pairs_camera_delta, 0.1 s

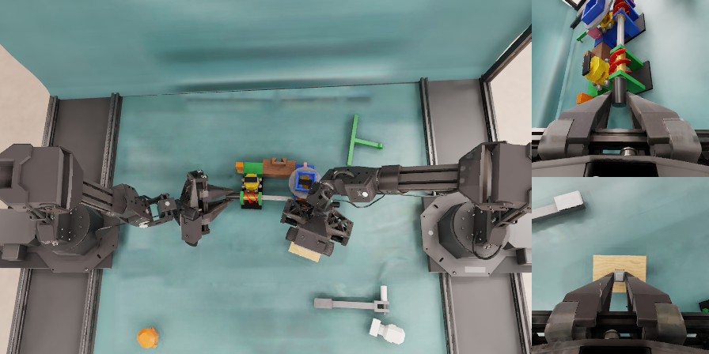R 98 152 964, -14 70 70, -93 -33 14, 11. L -89 47 1014, 89 -17 43, -3 90 43, 17. Camera 1039, -1 -28 -96

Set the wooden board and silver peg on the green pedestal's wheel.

R: position x=-6 y=-3 z=-7 rotation rx=+0.0 ry=-1.0 rz=+0.8 grip=-11 | L: position x=+0 y=+0 z=+0 rotation rx=+0.0 ry=+0.0 rz=+0.1 grip=-17
